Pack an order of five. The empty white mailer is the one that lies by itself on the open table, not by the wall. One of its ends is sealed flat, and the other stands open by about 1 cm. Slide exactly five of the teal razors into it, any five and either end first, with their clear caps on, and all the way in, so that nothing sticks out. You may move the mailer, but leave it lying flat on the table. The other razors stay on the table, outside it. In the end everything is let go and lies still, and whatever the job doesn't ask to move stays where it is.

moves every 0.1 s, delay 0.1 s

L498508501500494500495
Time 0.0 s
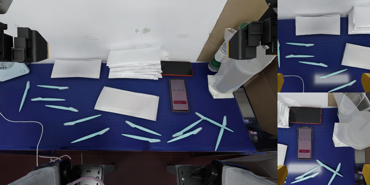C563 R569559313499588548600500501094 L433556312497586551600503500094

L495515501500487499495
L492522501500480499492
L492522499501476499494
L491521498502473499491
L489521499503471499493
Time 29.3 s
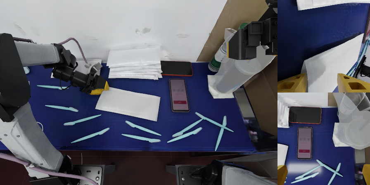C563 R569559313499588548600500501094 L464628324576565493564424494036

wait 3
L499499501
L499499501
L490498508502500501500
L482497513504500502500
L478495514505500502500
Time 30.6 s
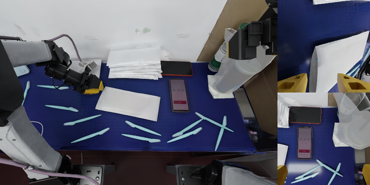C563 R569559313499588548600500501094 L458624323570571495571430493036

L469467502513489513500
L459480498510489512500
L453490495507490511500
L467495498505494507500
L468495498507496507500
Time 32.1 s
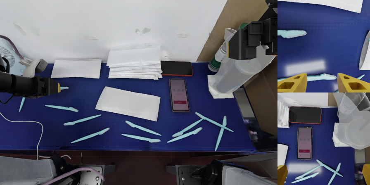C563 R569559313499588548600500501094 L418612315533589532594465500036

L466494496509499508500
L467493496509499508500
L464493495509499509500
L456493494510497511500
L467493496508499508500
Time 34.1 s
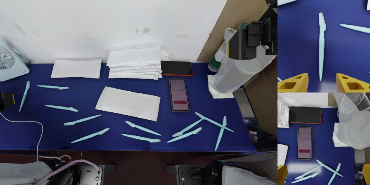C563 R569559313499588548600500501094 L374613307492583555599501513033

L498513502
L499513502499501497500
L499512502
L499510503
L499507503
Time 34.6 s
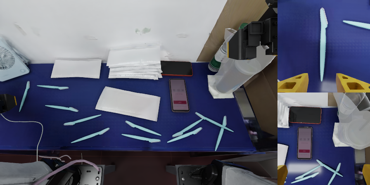C563 R569559313499588548600500501094 L374616306491584553599501514033

L499506504
L499506504
L499506504
L499505504
L499505504
L499503504
L499501504
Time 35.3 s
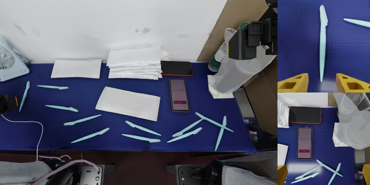C563 R569559313499588548600500501094 L374617306492585553599501514033

L499501504
L499501504
L499501504
L499501504
L500500503
L499498503
L499497503
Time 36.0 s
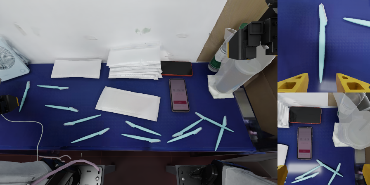C563 R569559313499588548600500501094 L374618306493585553599499514033

L498497503
L498497503
L497504507502500502500
L496510511502500503500
L500511507
L504516504
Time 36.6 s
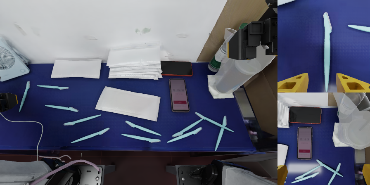C563 R569559313499588548600500501094 L372619309490582556599503512033

L502515504499499499500
L501515506
L503514503
L502513502
L501512501
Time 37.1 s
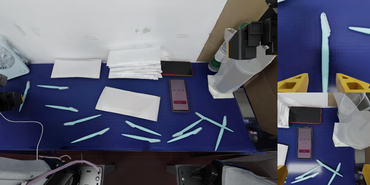C563 R569559313499588548600500501094 L372623312491582556599504512033

L501513501
L502512500
L502510498
L502507497
L502505497
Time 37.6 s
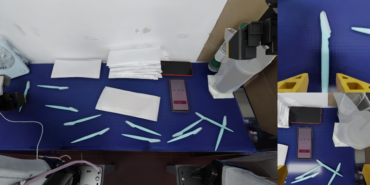C563 R569559313499588548600500501094 L372626314491582556599503512033

L503505497
L503504497
L502504497
L501503497
L501503497
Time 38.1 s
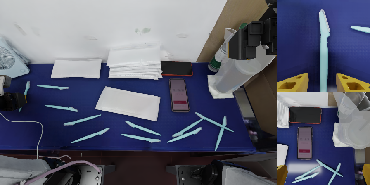C563 R569559313499588548600500501094 L373626313491583556599503512033

L501503497
L501503497
L501503497
L501503497
L501502498
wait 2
L500504501
L500507501
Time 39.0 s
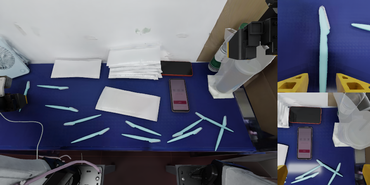C563 R569559313499588548600500501094 L373627313491583555599503513033

L501507501
L502509500
L501510500
L501509500
L502508500
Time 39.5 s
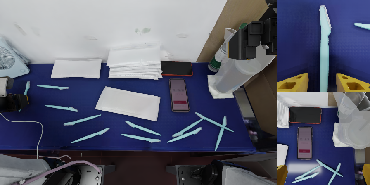C563 R569559313499588548600500501094 L372629313490583555599503513033

L502506500
L501504500500500499484
L501504499500500499484
L501504499500500499493
L501504499
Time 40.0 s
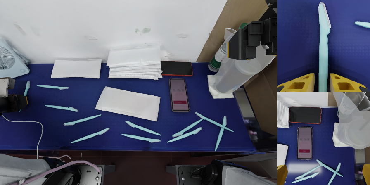C563 R569559313499588548600500501094 L373630314490583556599503513017

L501503499499500499483
L501502499499500499483
L501502499499500499492
L501502499499500499492
L501502499499500499492
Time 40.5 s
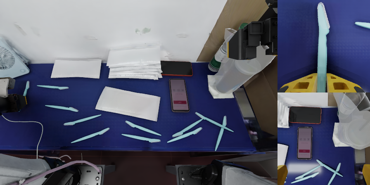C563 R569559313499588548600500501094 L373630314490582556599503513010

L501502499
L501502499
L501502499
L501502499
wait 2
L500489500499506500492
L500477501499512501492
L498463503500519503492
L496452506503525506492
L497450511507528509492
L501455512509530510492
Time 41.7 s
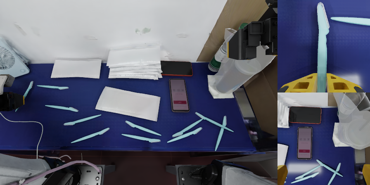C563 R569559313499588548600500501094 L377623312506587548600496496010

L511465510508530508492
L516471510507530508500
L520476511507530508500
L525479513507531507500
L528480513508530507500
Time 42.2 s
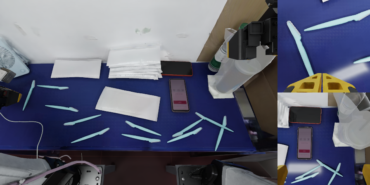C563 R569559313499588548600500501094 L385615312521588544592497462000

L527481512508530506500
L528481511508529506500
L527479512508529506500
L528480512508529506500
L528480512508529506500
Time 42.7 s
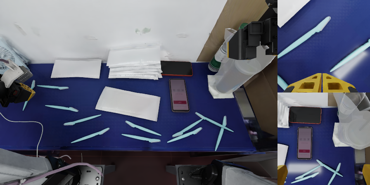C563 R569559313499588548600500501094 L400613314536588533572496431000

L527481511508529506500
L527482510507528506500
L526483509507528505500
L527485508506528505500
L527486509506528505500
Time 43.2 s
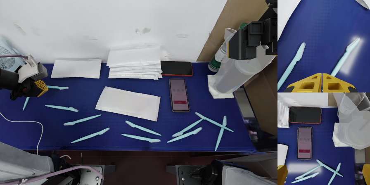C563 R569559313499588548600500501094 L414609316545588518543497410000

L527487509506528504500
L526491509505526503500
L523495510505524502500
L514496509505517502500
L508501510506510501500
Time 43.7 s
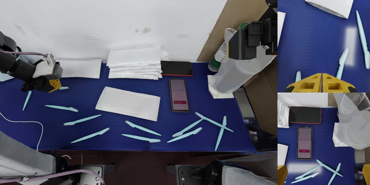C563 R569559313499588548600500501094 L427607317547588502511497401000

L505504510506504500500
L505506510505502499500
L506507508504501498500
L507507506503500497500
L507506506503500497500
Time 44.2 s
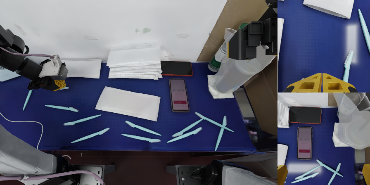C563 R569559313499588548600500501094 L429610319546589501505498400000

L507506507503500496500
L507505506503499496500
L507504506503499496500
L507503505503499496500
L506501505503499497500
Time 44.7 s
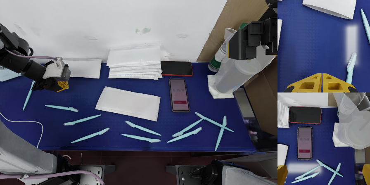C563 R569559313499588548600500501094 L430612320548588500504498400000

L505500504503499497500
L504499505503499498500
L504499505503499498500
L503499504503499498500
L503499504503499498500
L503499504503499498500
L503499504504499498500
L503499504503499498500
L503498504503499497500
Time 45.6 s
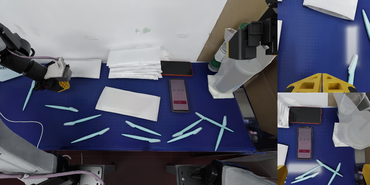C563 R569559313499588548600500501094 L431613320548588500504498400000

L503497505504499498500
L502498506504499498500
L503498505504499498500
L493498501502493498514
L483498496501486499506
L476496495502479498500
L470493496504474498500
L470487498506473499507
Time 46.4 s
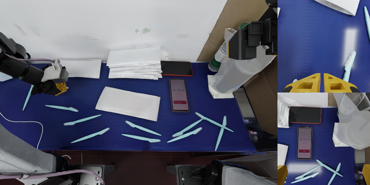C563 R569559313499588548600500501094 L426616318549587503517494402003

L472483500507472499507
L473481500508472499505
L473482499508471498500
L472482498508471498500
L472482499507472498500
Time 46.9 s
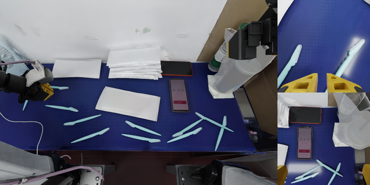C563 R569559313499588548600500501094 L413615315544587522550497413010

L472482499507472498507
L472482499508472498507
L472482498508471498506
L472481497507471498500
L472481497507472498500
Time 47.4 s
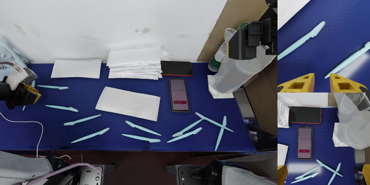C563 R569559313499588548600500501094 L401614313533586538577498437018

L471482497507472499500
L470482497507472499506
L471482496507471498506
L471481496507471498506
L471481495507471499500
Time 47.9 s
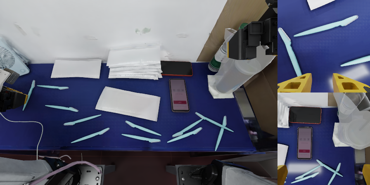C563 R569559313499588548600500501094 L389613311518585550595499468025

L472483495507471499505
L473486494506471499500
L481494495503479500500
L488499497502486501500
L492501499501492502500
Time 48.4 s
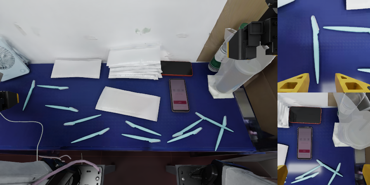C563 R569559313499588548600500501094 L379613309503583556600497499030

L494500499501495502500
L494500500501497503500
L495502500501498503500
L496504500
L497504500
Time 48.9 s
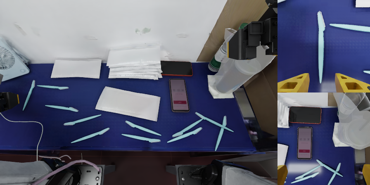C563 R569559313499588548600500501094 L378615309499584555600499504030

L498504501
L498503501
L498501501
L498499501
L498498502
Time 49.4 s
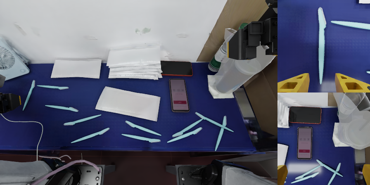C563 R569559313499588548600500501094 L378617308499584554600499505030

L498498502
L498498502
L498498501
L498498501
L498497501
L498497501
L498497502
L498497502
L498497501
L498497501
L498506506
L498514510502499503500
L500521512501499503500
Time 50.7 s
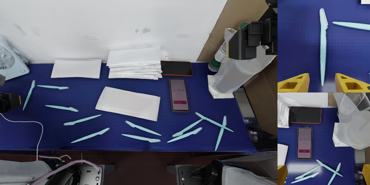C563 R569559313499588548600500501094 L377618309497584555600500505030

L502521511
L500516510501498502500
L499513508502498502500
L499510506
L500508504
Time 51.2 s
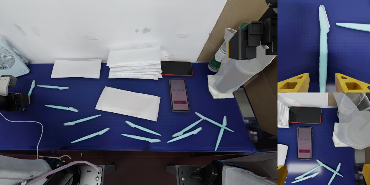C563 R569559313499588548600500501094 L377627314495584555600502506030

L500506504
L499505504
L499505504
L499504502
L500503502
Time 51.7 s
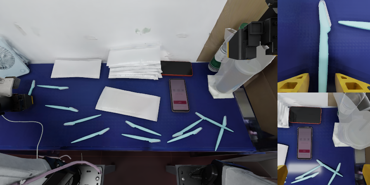C563 R569559313499588548600500501094 L377630315495583555600502506030

L501503501501500501486
L501503500501500501486
L501503500501500501493
L500503499
L501503498499500500483
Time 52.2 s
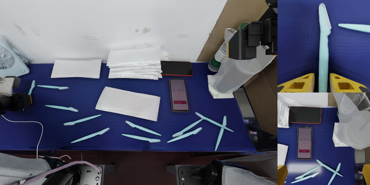C563 R569559313499588548600500501094 L377630315494583556600503506018

L501503497499501500483
L500502497499500500492
L500502498499500500492
L500502498499500500492
L500502498
L500502498
L500502498
L500502498
L500502498
L500502498
L500502498
L500502498
L500502498
L500502498
L500490499499506501492
L500478500499512501492
L499464503500518503492
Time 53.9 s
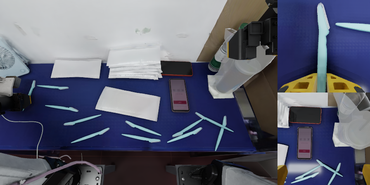C563 R569559313499588548600500501094 L378630315498584554600500503010

L496452508503523505492
L496449513507526508492
L498450516511528509492
L507460515510528507492
L513466515510529506492
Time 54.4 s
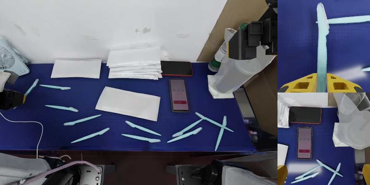C563 R569559313499588548600500501094 L383619313515588545597496476010

L518472516510528506492
L523475518510529506492
L527477518509529505492
L526476517510528505492
L526477517510528505492
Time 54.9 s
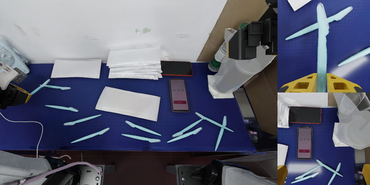C563 R569559313499588548600500501094 L393615313529588537583496444010

L527478516509527504492
L527477516509527504492
L526479515509527504492
L526480514509526504492
L526482514508526504492
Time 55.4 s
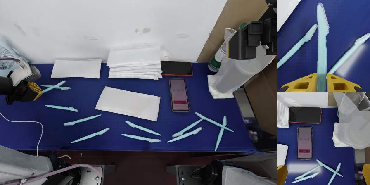C563 R569559313499588548600500501094 L407612314541588525558496419010

L527482514508526504492
L526482514508526504492
L527483513507526503492
L527484512507526503492
L526488513507524502492
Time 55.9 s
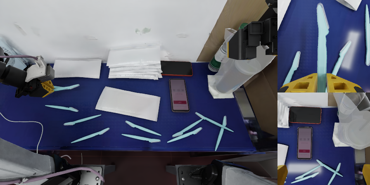C563 R569559313499588548600500501094 L421609315546588509527495404010

L524491514507521501492
L515492514507515501492
L510496514507508499492
L507499515507503499492
L507501516507501498492
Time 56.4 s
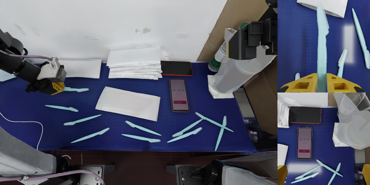C563 R569559313499588548600500501094 L429610317547588498505495400010

L508501515507500497492
L508500512506499497492
L509500510505499496492
L510501511505499495492
L510500511505498495492
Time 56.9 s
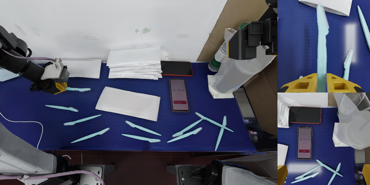C563 R569559313499588548600500501094 L429612318546589499503497400010

L509500511505498495492
L509498511505498496492
L508497510505498496492
L508496509504498496492
L507494509504498496492
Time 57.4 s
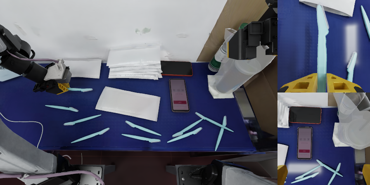C563 R569559313499588548600500501094 L430614319547588499502498400010

L507494509505498496492
L506493509505498497492
L506493509505498497492
L506493509505498497492
L506493509505498497492
L506493509505498497492
L506493509505498497492
L506493507504498497492
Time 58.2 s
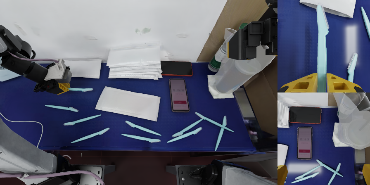C563 R569559313499588548600500501094 L431615320549587500503498400010

L504494505503498498492
L502495504
L501495503
L500495502
L500496502
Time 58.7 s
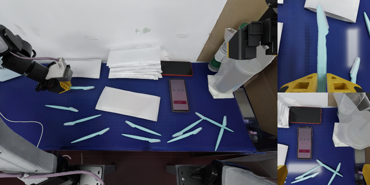C563 R569559313499588548600500501094 L432614321551586501505499400010

L500496502
L500496502
L500496502
L500496502
L500496502
L500496501
L500496501
L500496501
L500496501
L501506501502502500492
L501516501502504500492
L502514499501504500492
L503517498500504499492
